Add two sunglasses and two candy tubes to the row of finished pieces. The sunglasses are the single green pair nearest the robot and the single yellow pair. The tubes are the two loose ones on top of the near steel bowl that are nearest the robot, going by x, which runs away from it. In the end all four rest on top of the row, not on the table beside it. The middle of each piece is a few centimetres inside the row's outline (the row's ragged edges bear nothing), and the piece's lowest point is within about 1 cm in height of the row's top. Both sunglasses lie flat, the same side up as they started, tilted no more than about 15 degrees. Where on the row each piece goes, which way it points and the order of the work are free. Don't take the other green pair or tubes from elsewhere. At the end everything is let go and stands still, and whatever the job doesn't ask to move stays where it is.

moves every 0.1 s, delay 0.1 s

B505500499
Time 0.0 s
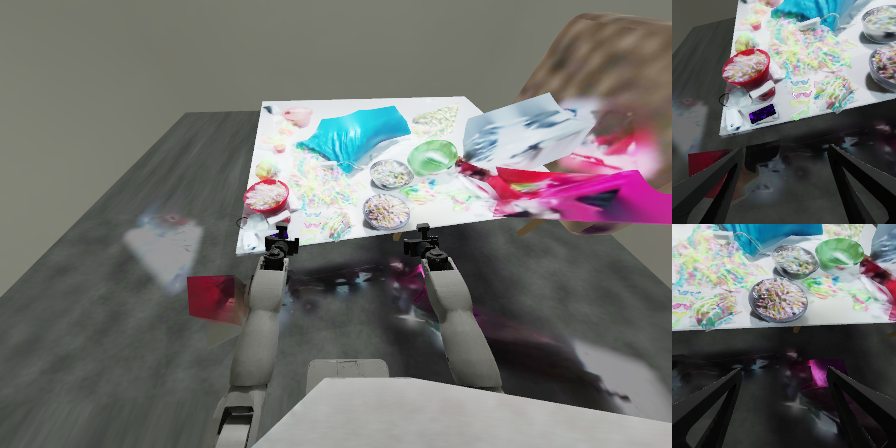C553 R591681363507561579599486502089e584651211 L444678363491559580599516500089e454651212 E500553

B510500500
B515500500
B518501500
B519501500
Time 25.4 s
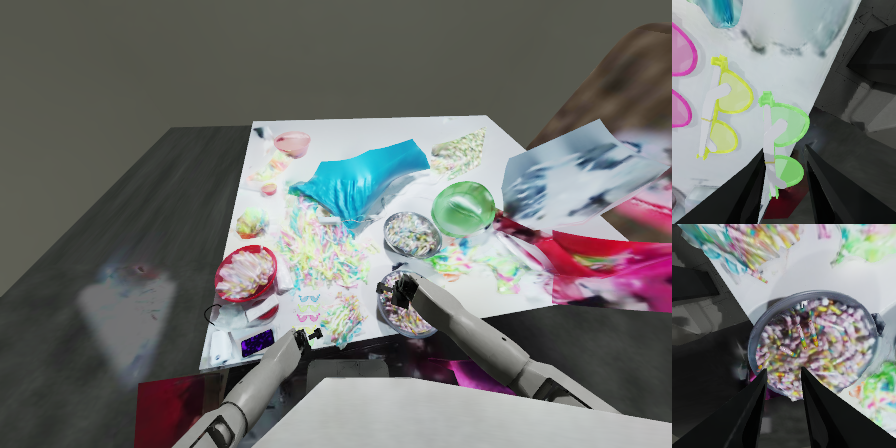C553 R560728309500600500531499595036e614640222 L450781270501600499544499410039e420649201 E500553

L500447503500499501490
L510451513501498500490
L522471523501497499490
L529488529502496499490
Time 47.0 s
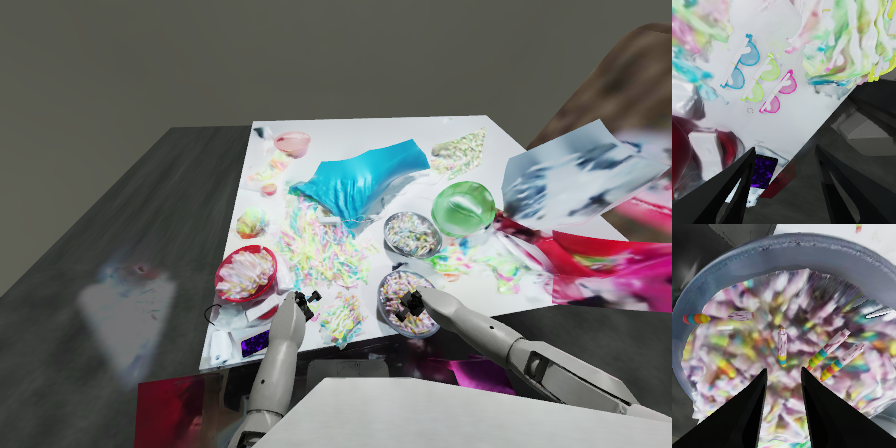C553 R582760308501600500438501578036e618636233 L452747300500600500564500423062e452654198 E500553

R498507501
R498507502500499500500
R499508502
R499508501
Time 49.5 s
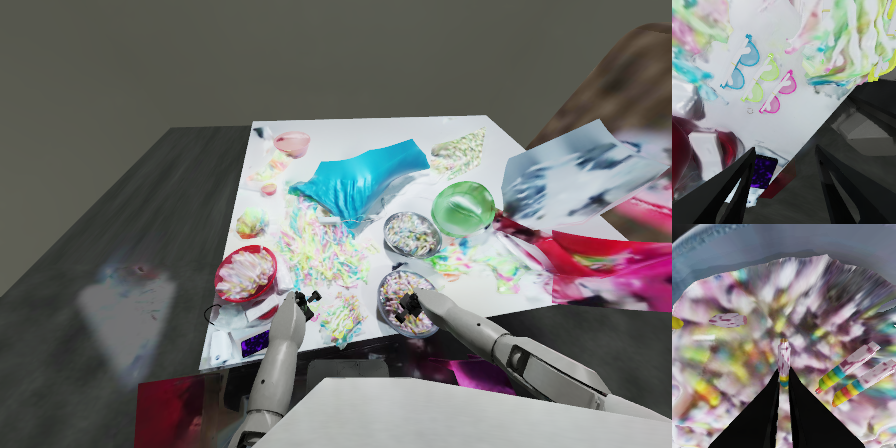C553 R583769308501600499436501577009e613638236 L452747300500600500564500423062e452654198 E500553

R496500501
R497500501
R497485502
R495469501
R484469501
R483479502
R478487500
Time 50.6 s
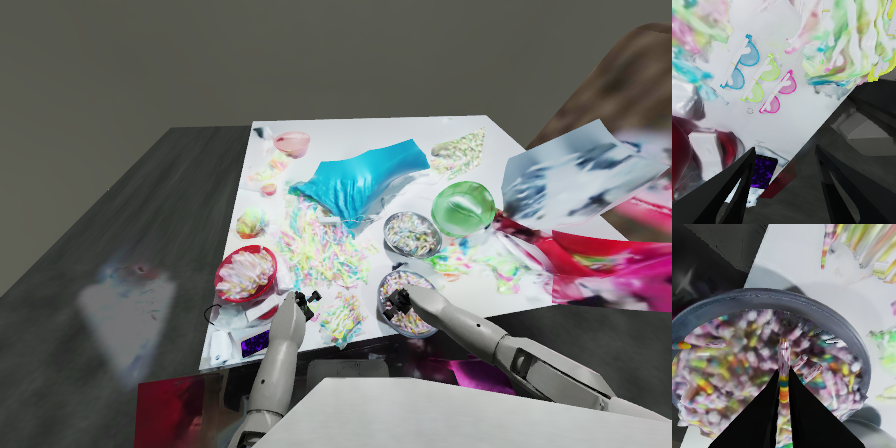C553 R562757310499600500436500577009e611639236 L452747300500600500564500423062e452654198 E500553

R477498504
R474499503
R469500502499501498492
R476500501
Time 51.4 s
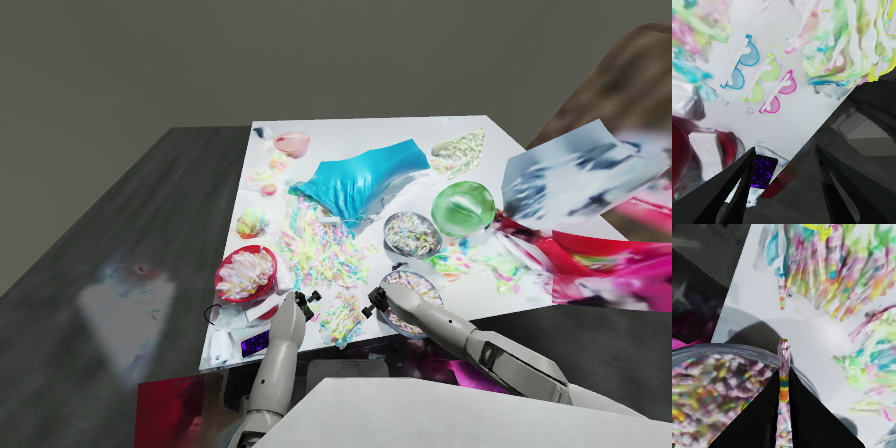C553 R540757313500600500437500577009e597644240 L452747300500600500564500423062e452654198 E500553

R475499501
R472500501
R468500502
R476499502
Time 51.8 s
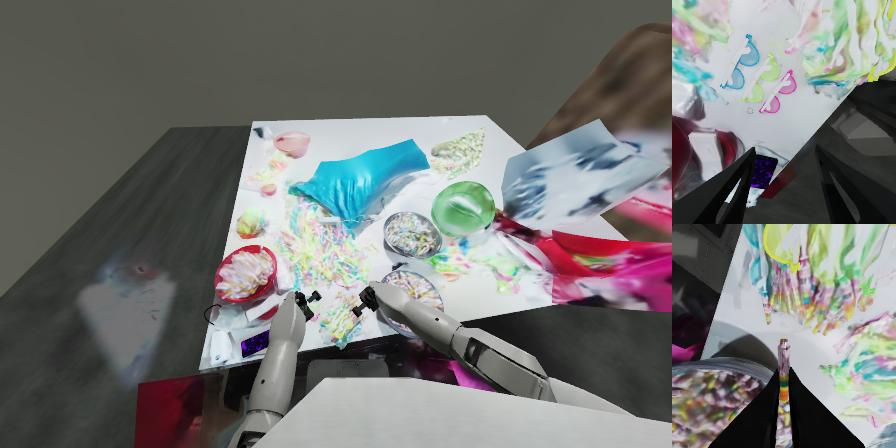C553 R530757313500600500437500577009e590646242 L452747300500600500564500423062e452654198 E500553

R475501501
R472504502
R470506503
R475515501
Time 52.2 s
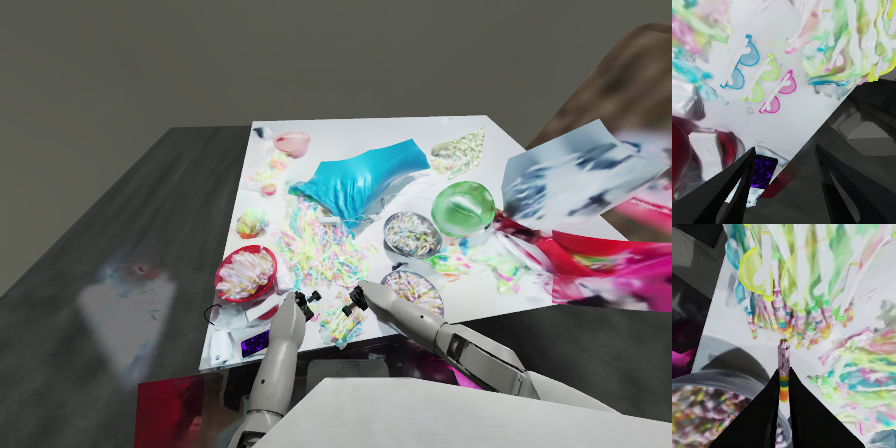C553 R518759314500600500437501577009e579647245 L452747300500600500564500423062e452654198 E500553

R484521500
R495522499
R501517498
R505514500
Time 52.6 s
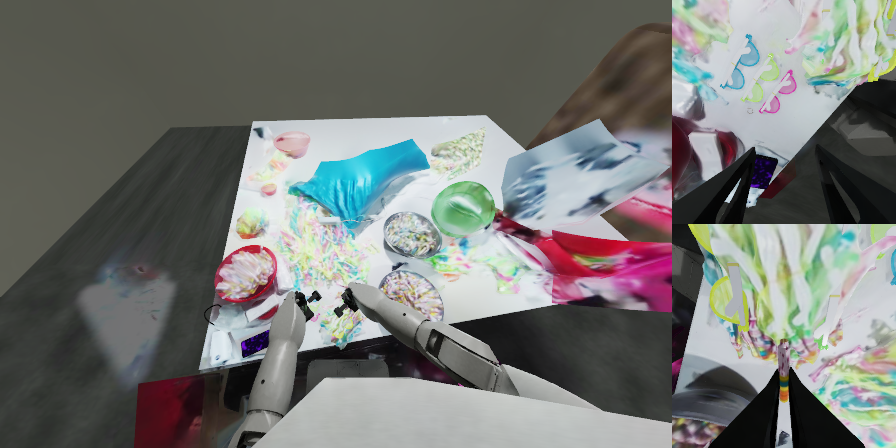C553 R511767314499600500436499577009e569648247 L452747300500600500564500423062e452654198 E500553

R503511501
R503510500
R500508499
R500506499
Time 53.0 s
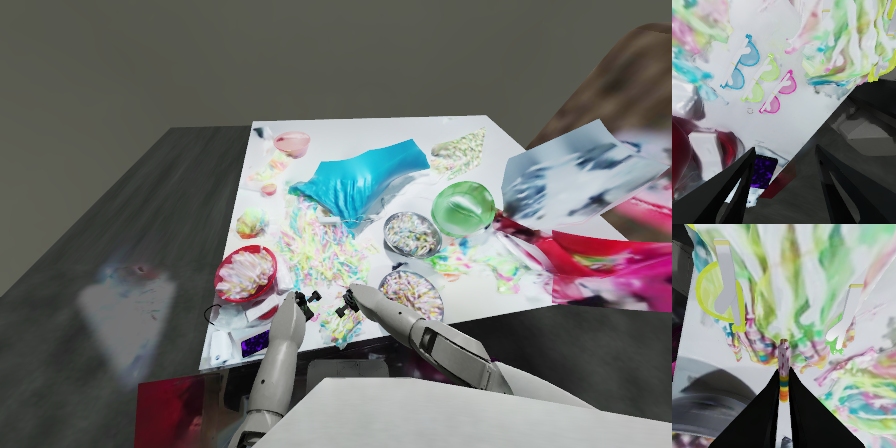C553 R512771314499600500437500577009e565647249 L452747300500600500564500423062e452654198 E500553

R503506499
R504507500
R504508500
R503504499
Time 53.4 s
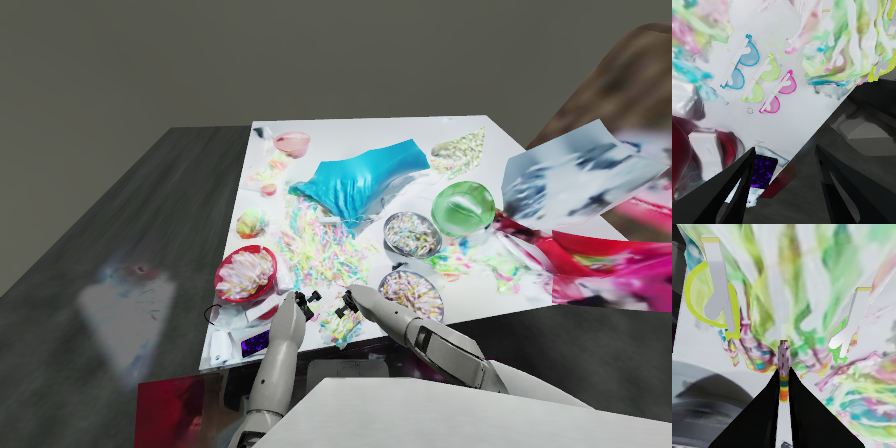C553 R513774315500600500437500577009e562647249 L452747300500600500564500423062e452654198 E500553

R502501499
R503500499
R503500499
R503500499
R503500499
R503500499
R503500500
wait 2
R500500500500500500528
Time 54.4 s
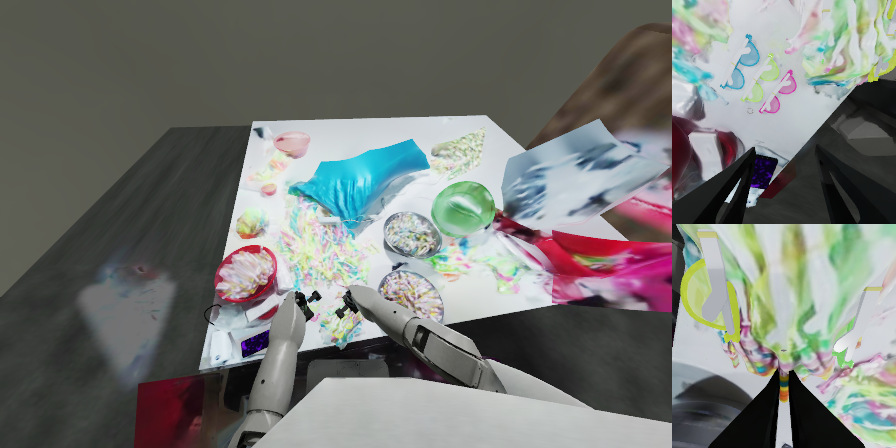C553 R513774314500600500437500577009e561647250 L452747300500600500564500423063e452654198 E500553

R500500500500500500528
R500500500500500500521
hold
hold
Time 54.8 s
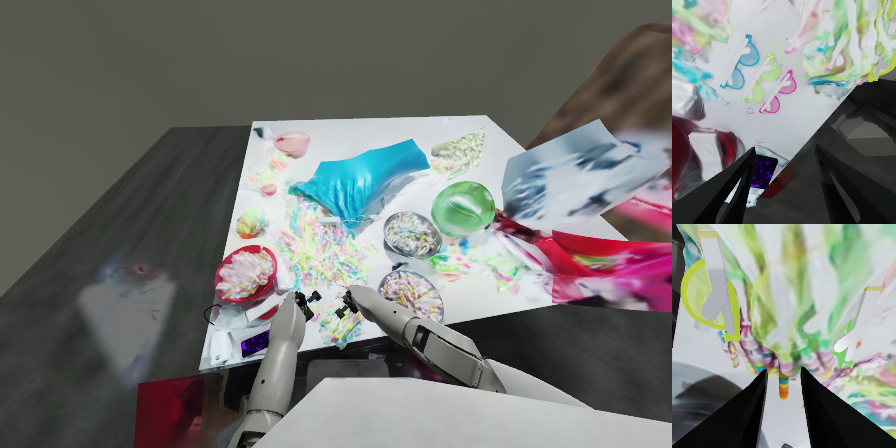C553 R513774314500600500437500577035e563647249 L452747300500600500564500423063e452654198 E500553

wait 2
R500484500
R500468500
R513462497501507500500
R529466491500514499500
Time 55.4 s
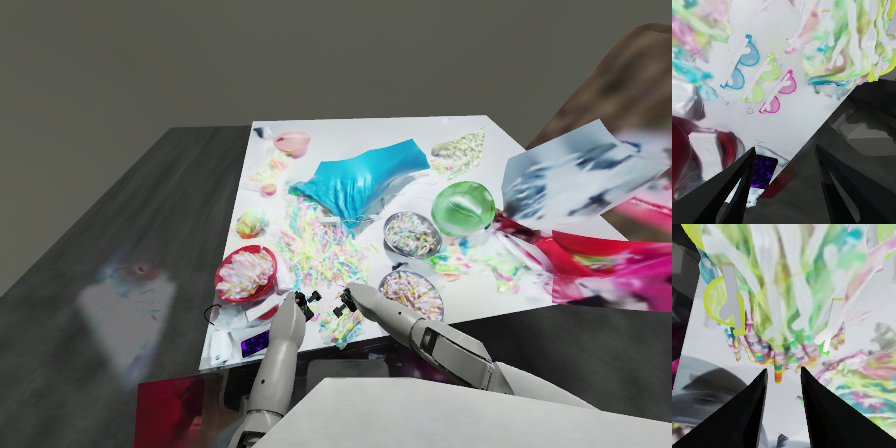C553 R510762315499600501438499578035e571648246 L452747300500600500564500423063e452654198 E500553

R539483485499518500500
R541498481499519499500
R538504479499519499500
R534504479499519500500
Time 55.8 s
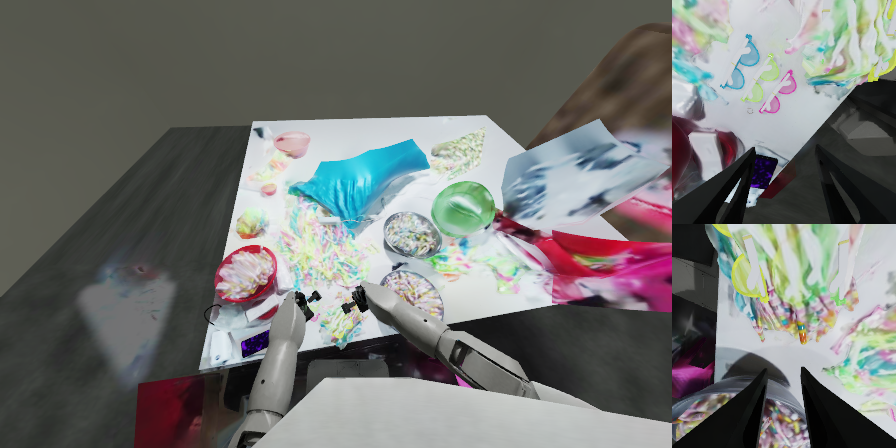C553 R524757311501600500458501591035e584648239 L452747300500600500564500423063e452654198 E500553

R534503482500520500500
R534502483500519500500
R533502482500519500500
R536503481499520499500
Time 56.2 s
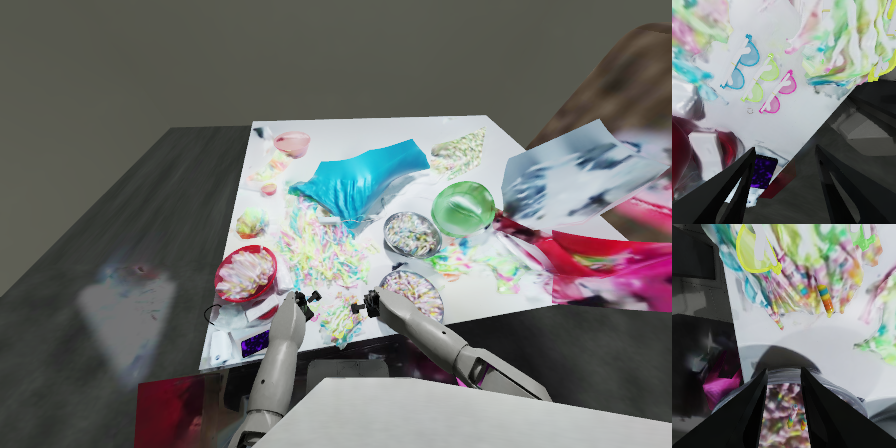C553 R536757305500600500485500599035e591649229 L452747300500600500564500423063e452654198 E500553

R536504481499519499500
R534503481499519500500
R533503481499519500500
R534503481500519500500
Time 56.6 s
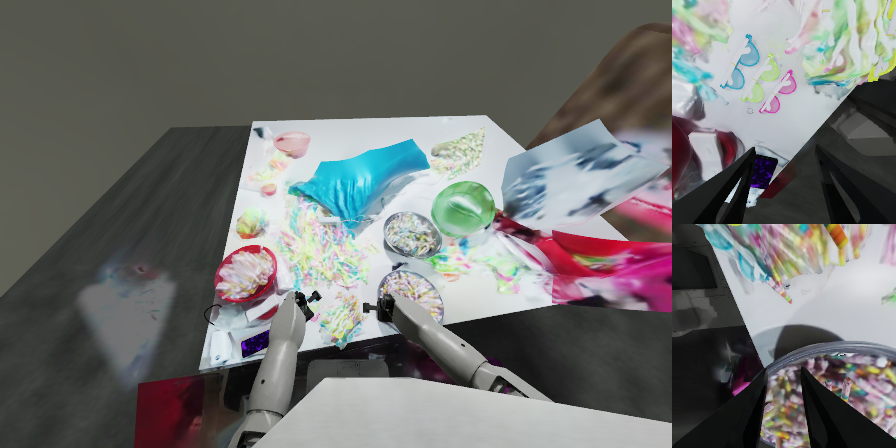C553 R550758300500600499513501599035e596649219 L452747300500600500564500423063e452654198 E500553

R533503481500519500500
R533503479499520500500
R533503479498520499500
R532502480499519499500
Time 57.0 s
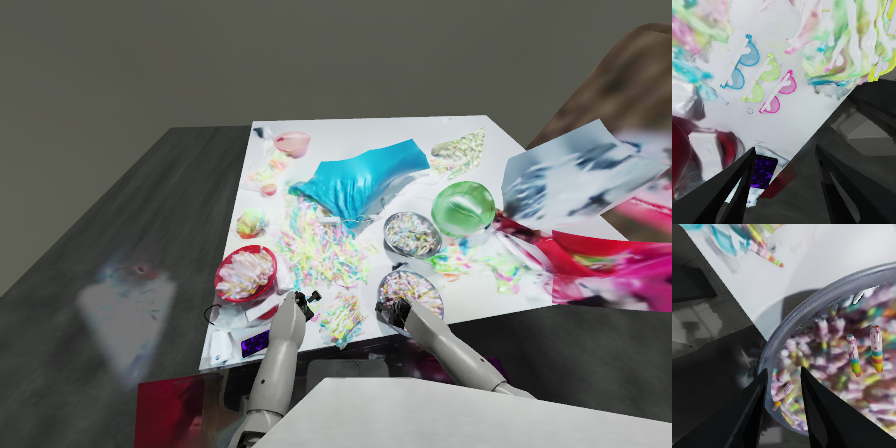C553 R565758294500600499543500590035e598648208 L452747300500600500564500423063e452654198 E500553

R518502487499511500500e492502479
R515503487499509500500e489502481
R511503488500511501500
R511502488500511501500
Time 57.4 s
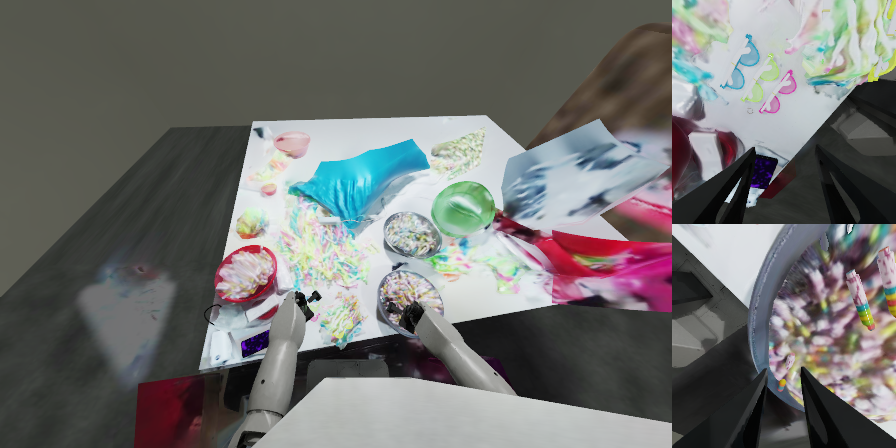C553 R574758291501600500557499582035e597648201 L452747300500600500564500423063e452654198 E500553

R510502488499508500500
R509501492499506500500
R509500495500506500500e488502490
R509500496500506500500e485503490
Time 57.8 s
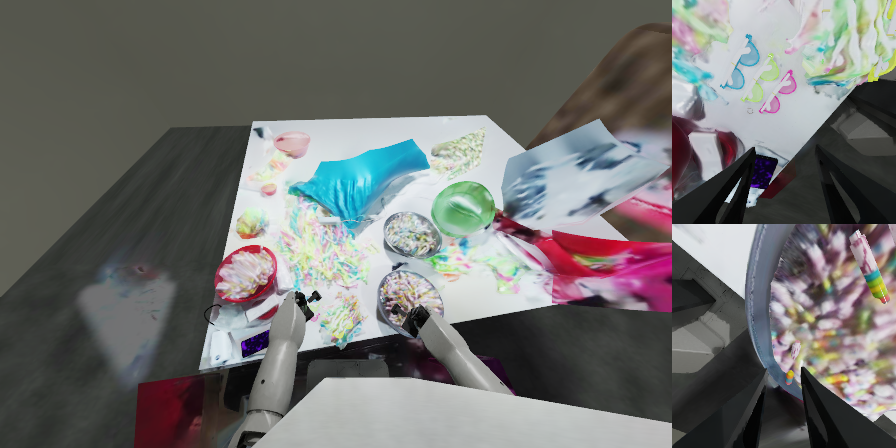C553 R580758288502600499565499576035e595648196 L452747300500600500564500423063e452654198 E500553

R504501495500505501500
R499503491499504502500
R503502493499505501500
R508500496500505500500
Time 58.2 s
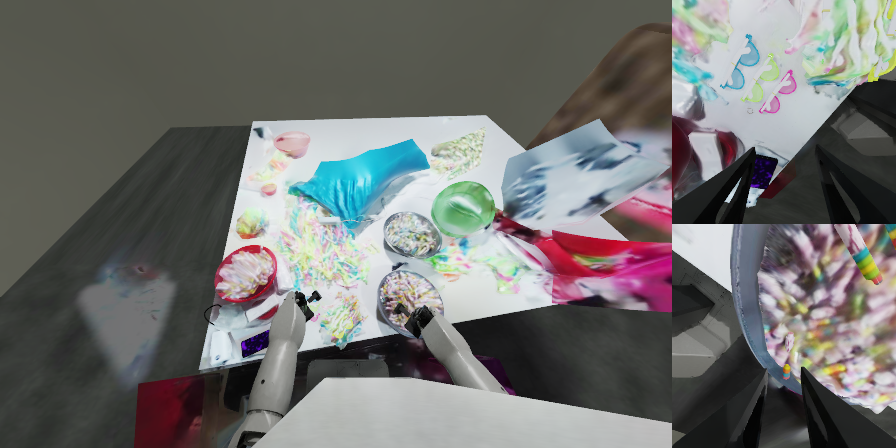C553 R581759286500600499569500572035e592649194 L452747300500600500564500423063e452654198 E500553

R507500497500504499500e487502494
R503500497e487503495
R494502496
R493502496
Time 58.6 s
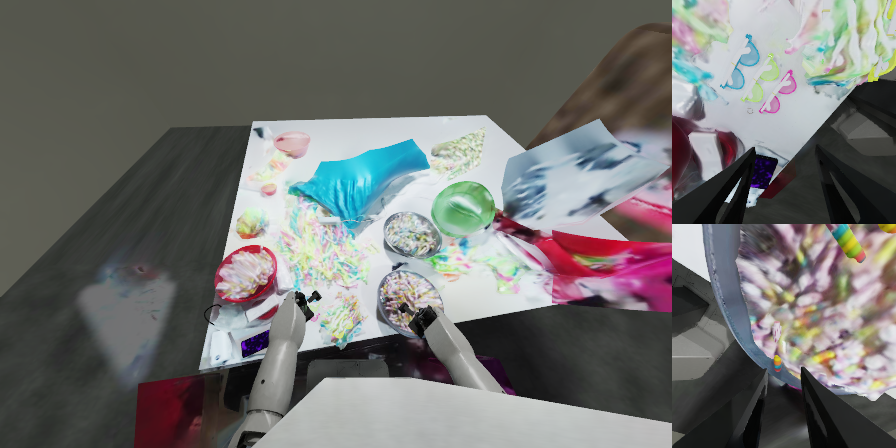C553 R584758286502600500572499569035e589650193 L452747300500600500564500423063e452654198 E500553

R498501498
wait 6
R498502501
R497505502
R496506504500499501500
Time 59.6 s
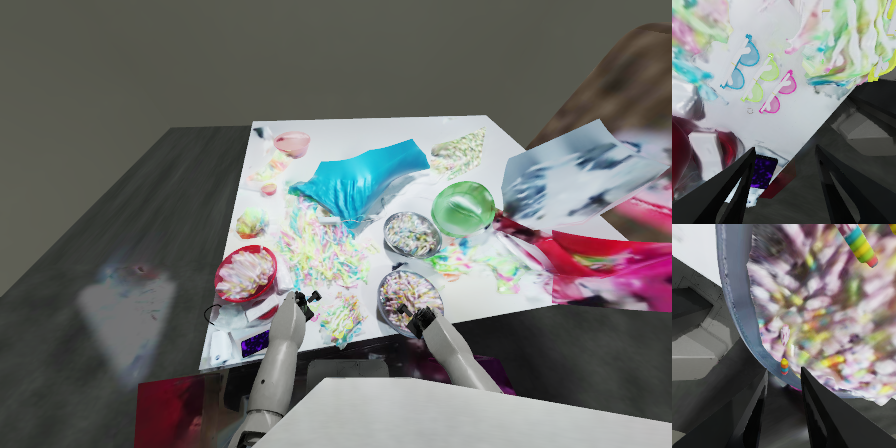C553 R582759286501600499573500569035e588650193 L452747300500600500564500423063e452654198 E500553

R496506505
R498503505e486504503
R498504505e483504502
R493507502
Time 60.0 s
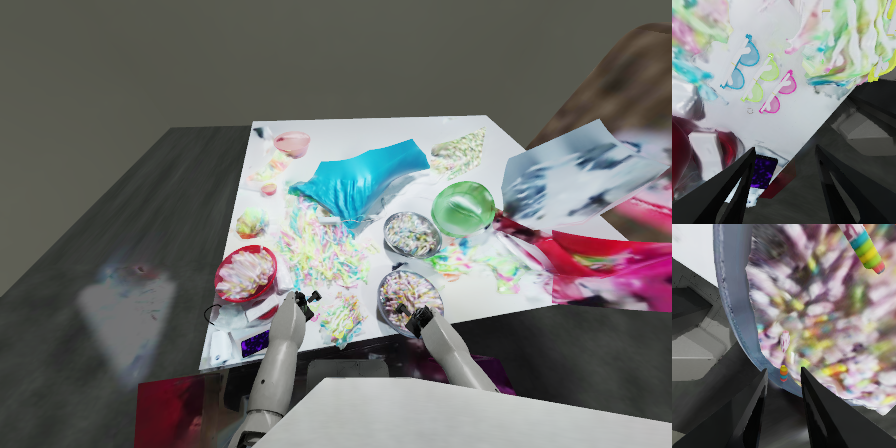C553 R582761287501600499572500570035e586651194 L452747300500600500564500423063e452654198 E500553

R493508500
R497507502
R499504505
R499505504e488503504
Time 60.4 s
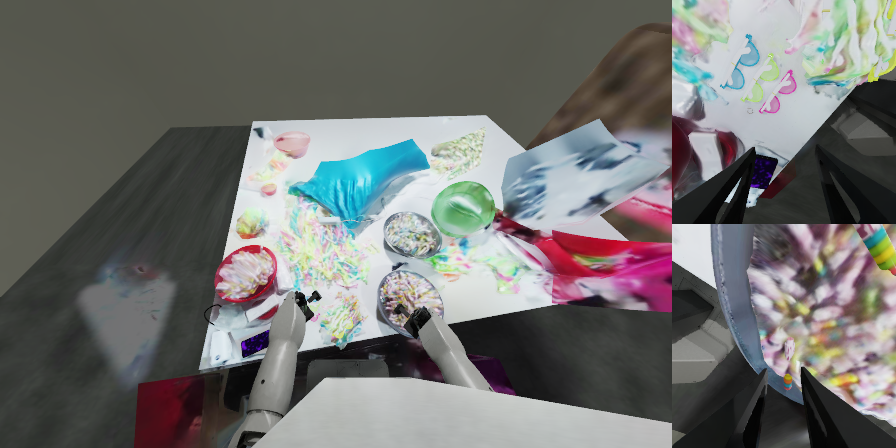C553 R581764287500600499572501569035e582652195 L452747300500600500564500423063e452654198 E500553

R500506503e487503503
R497508501
R496508501
R499505502
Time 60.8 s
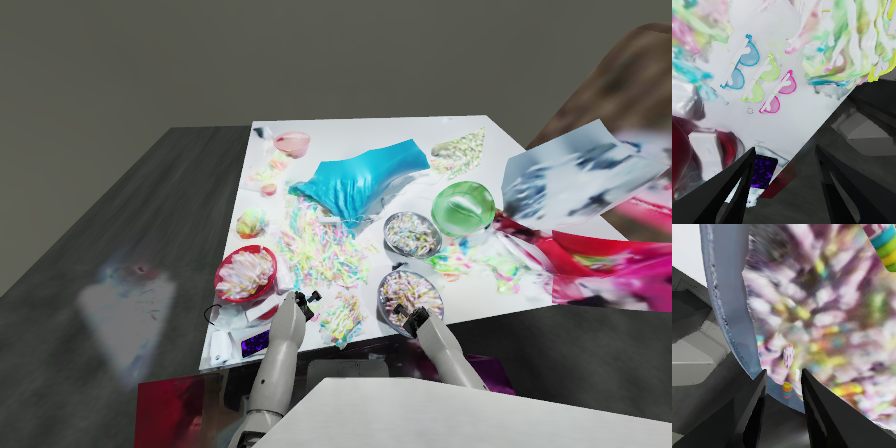C553 R581767287500600499572501569035e578652197 L452747300500600500564500423063e452654198 E500553

R500503503
R500502502
R500503502e491501502
R500503502e489502502
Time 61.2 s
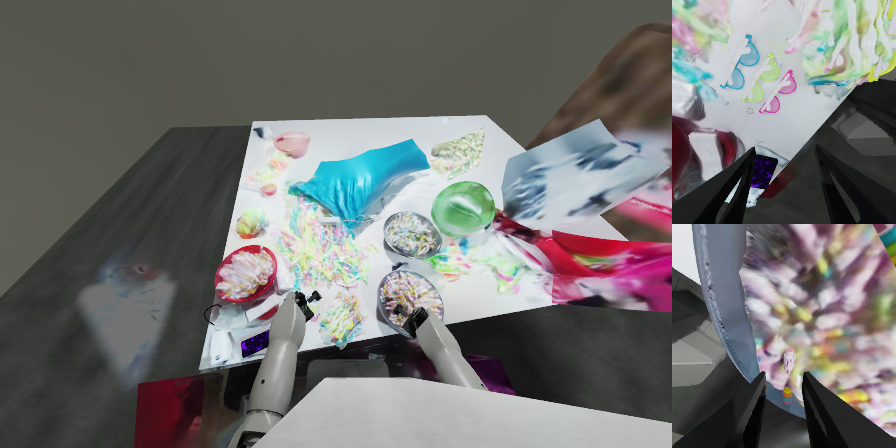C553 R581768287501600499572500570035e577653198 L452747300500600500564500423063e452654198 E500553

R497503501
R498503501
R498503502
R500500500
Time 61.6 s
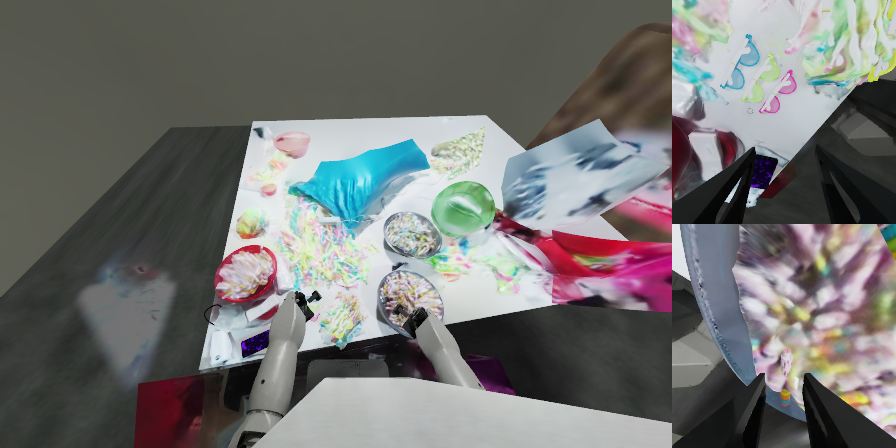C553 R581769287501600499572500569035e575653198 L452747300500600500564500423063e452654198 E500553

R500500500
hold
hold
R499500502500500500464
R499500502500500500464
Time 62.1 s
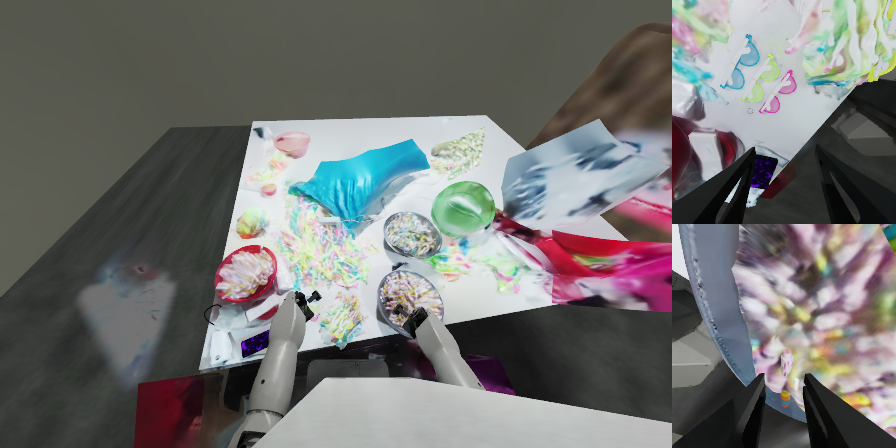C553 R581768287500600499572501569029e575653199 L452747300500600500564500423063e452654198 E500553

R501502500500500499478
R503502499500500498491
R504502499500500499495
R502501499500500499492
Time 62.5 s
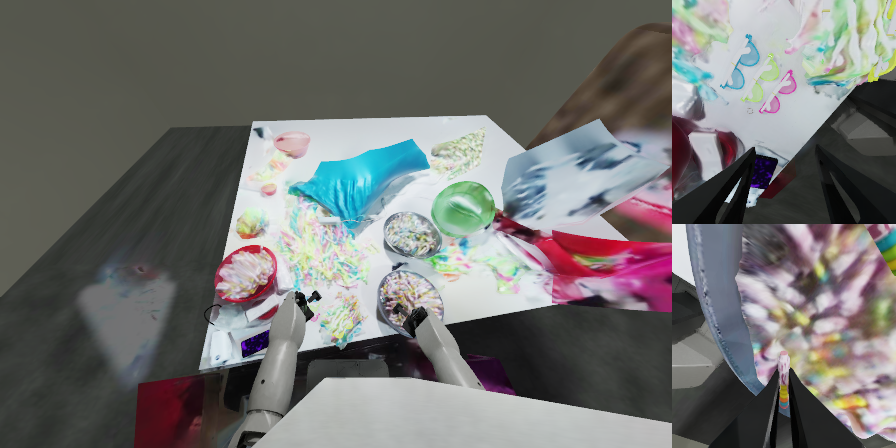C553 R580768288500600499572501569009e575653198 L452747300500600500564500423063e452654198 E500553

R502501499500500499491
R502500500500500499491
R502500500
hold
R499484500500499500491
R498468500
R485467504500490501491
R477475509501483500491
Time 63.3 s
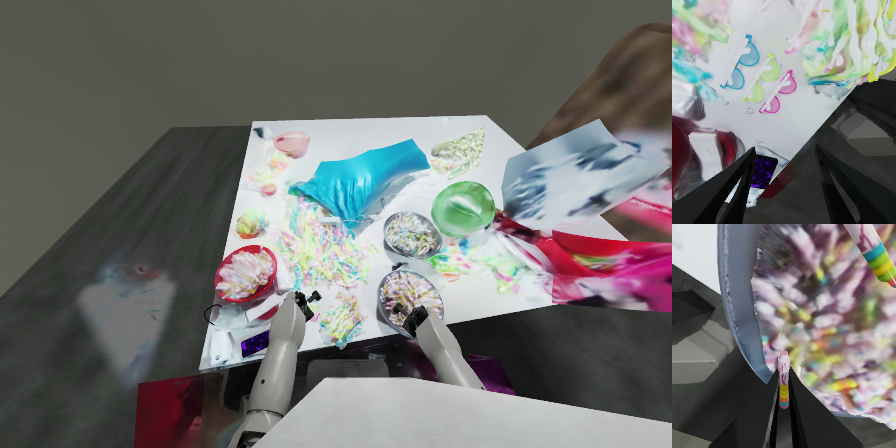C553 R579762288501600498570501571009e577652196 L452747300500600500564500423063e452654198 E500553

R469487512501480501491e506500505
R470493515501480501492e501501510
R467496516501480501491
R466496515500480502491
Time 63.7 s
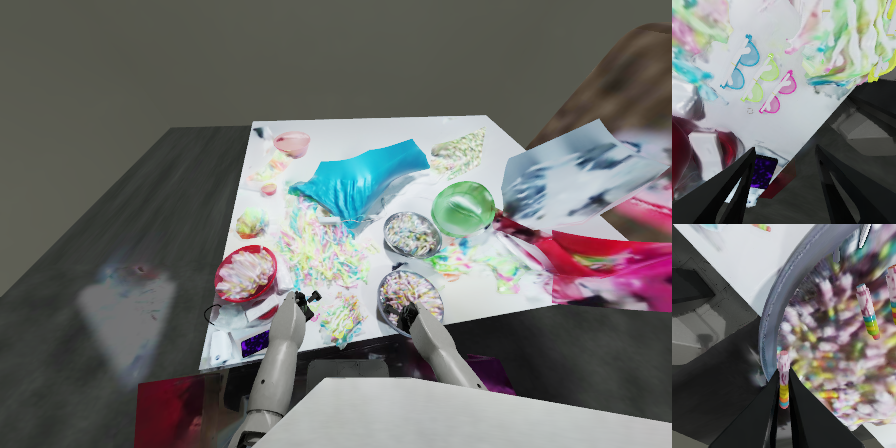C553 R565757292501600500544500590009e581652197 L452747300500600500564500423063e452654198 E500553

R470497513500481501492
R474497513500481500492
R473497514500481500492
R470497514500481501492
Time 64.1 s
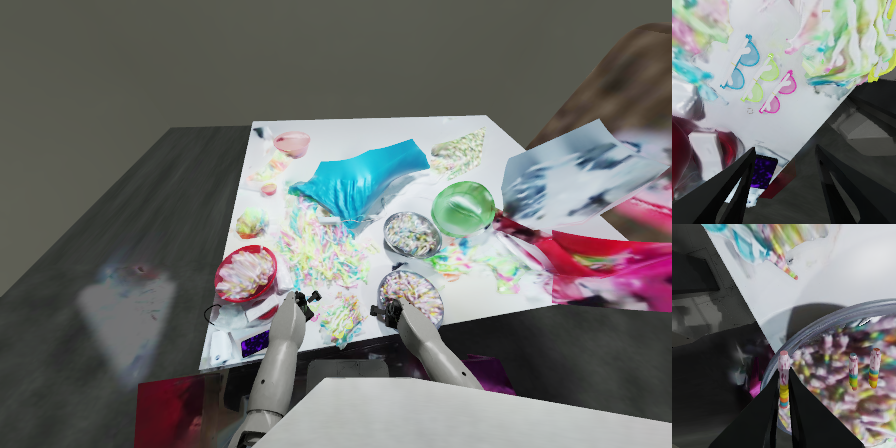C553 R553757295501600499518501598009e581653204 L452747300500600500564500423063e452654198 E500553

R470497514501481501492
R470497514500480501492
R470498513500480501492
R471497515500481500492
